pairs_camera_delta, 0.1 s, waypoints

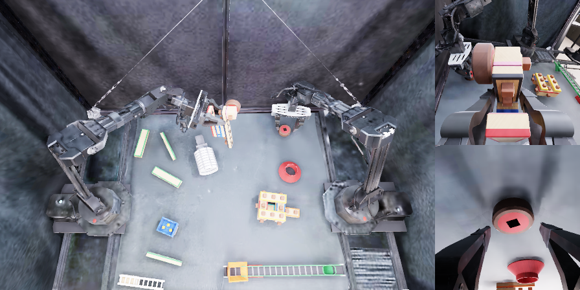R 292 -72 1141, -1 63 78, 99 12 -8, 58. L 21 -91 920, 92 36 18, -19 78 -59, 31. Camera 1056, -2 -40 -92

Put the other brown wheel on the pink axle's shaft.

R: position x=+2 y=+6 z=+10 rotation rx=-0.5 ry=+0.2 rz=-0.4 grip=+1 | L: position x=+1 y=+0 z=+0 rotation rx=-0.3 ry=-0.2 rz=-0.1 grip=-31
